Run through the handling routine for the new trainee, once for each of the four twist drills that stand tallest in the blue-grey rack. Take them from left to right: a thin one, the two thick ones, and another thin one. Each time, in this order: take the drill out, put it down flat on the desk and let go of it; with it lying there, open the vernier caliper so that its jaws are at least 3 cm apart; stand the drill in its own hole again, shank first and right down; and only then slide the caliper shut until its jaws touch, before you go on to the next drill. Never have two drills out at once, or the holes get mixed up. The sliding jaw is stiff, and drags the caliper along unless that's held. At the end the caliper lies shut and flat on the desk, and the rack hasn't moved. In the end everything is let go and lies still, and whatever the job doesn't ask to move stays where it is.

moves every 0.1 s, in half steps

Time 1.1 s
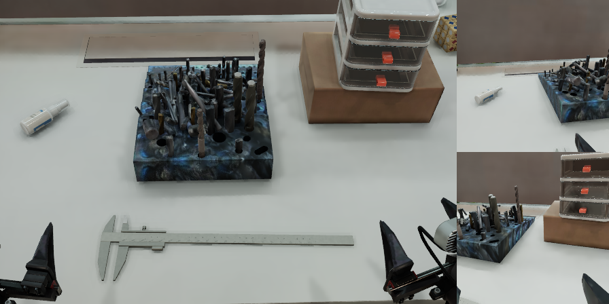C549 R559640347466502594594493534088 L434641342512501599599499488088

R494496506494504508460
R485490511487510517460
R485476521484518527460
R486464525484524533478
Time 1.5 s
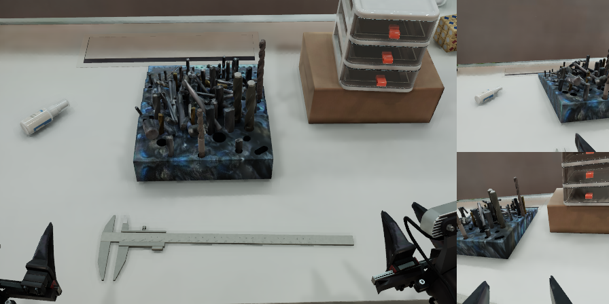C549 R554640349469510595595505530039 L434640342512501599599499488088

R484460529482528535491
R480460529482528535500
R478464529482528537500
R476466529482528537500
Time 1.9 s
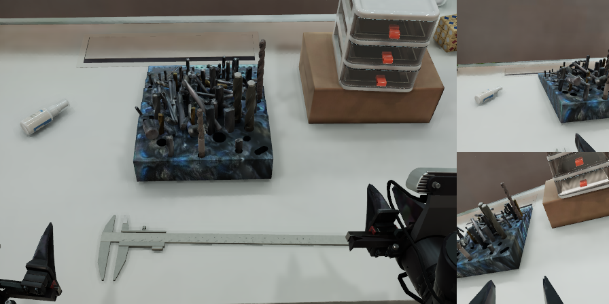C549 R548635354480519596595527514034 L434640342512501599599499488088

R476468527480528537500
R476476525478528535500
R477482523478528535500
R477484523478528533500
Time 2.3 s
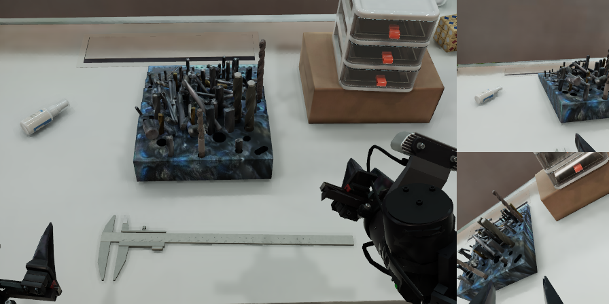C549 R543632358489529595590544497034 L434640342512501599599499488088

R477486523478526533500
R479486521478524533500
R479490519478524533500
R479490519478524531500
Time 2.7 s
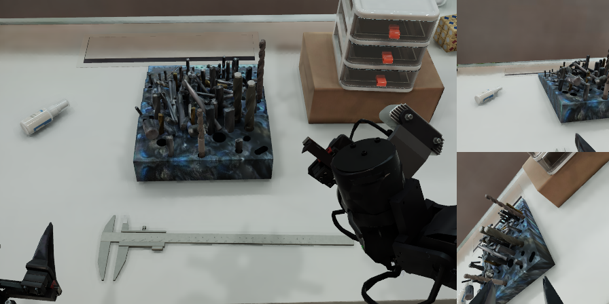C549 R536629363495543590575561475034 L434640342512501599599499488088

R479492519478524531500
R477494519478524531500
R475498518476522531500
R475498518476522531500
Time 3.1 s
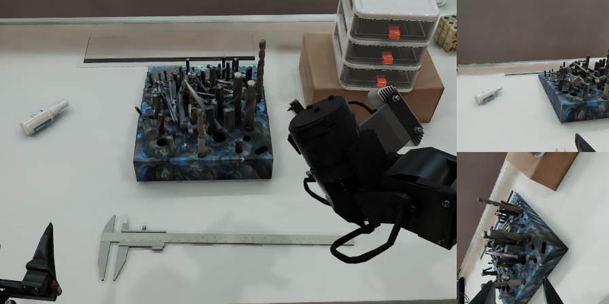C549 R530628367498555584558569456034 L434640342512501599599499488088

R477498519476522531500
R477500519476522531500
R477502519476522529500
R475502518476522529500
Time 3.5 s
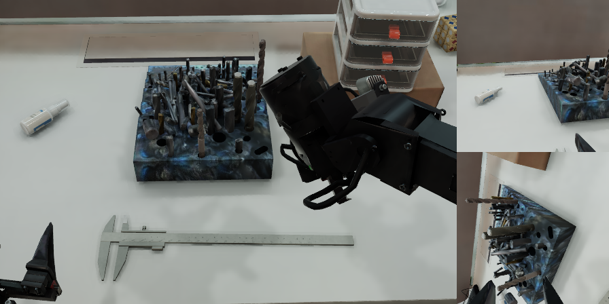C549 R524628371496566575538570439034 L434641342512501599599499488088

R475502518476524529500
R477504519478524531500
R477506517478522531500
R475506516476522529500
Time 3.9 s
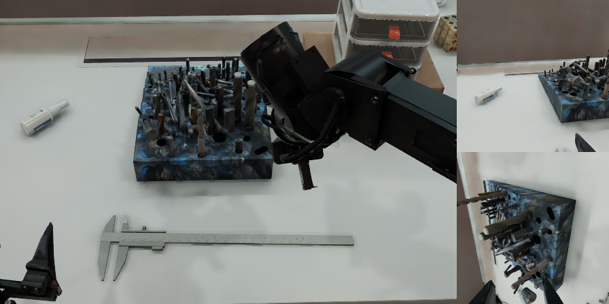C549 R517629375492575565515566426034 L434641342512501599599499488088

R473506516476522529500
R475508516476522529500
R475510516476522529500
R475510518476522531500
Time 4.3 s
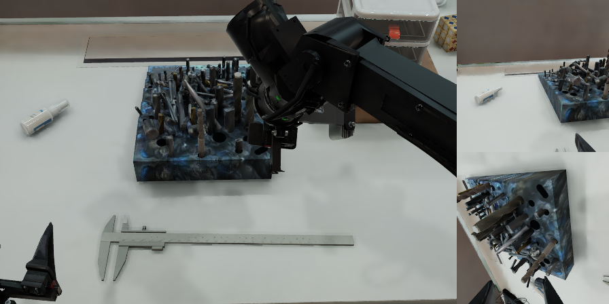C549 R511630379485582555493554416034 L434641342512501599599499488088

R473512518474522530500
R471512518474522530500
R469514518474522530500
R469514518474522530500
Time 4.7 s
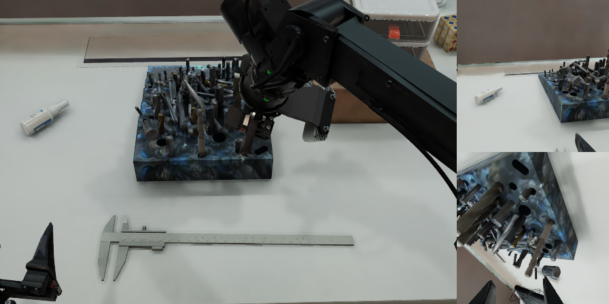C549 R504633383474586544472537412034 L434641342512501599599499488088

R469514520474522530500
R473512518476522529500
R483508511483516521500
R486504507487514517500
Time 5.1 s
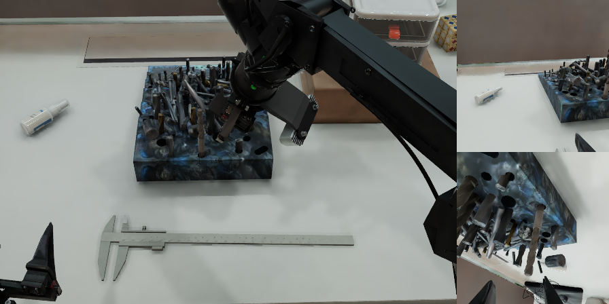C549 R499636387465586537457520412034 L434641342512501599599499488088

R485502509487512517500
R485504511487512517500
R489502509489512513500
R494498506494508508500
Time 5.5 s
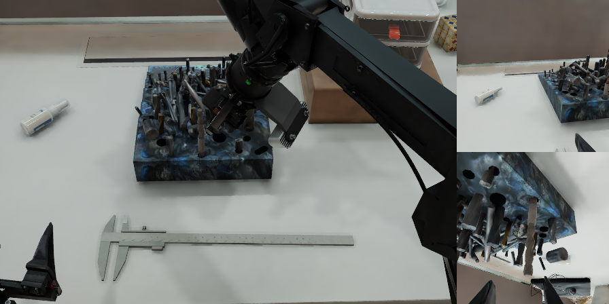C549 R496638389460585533450510414034 L434641342512501599599499488088

R494498506493506510500
R494500508493508512500
R491502509491510513500
R492500507493508512500
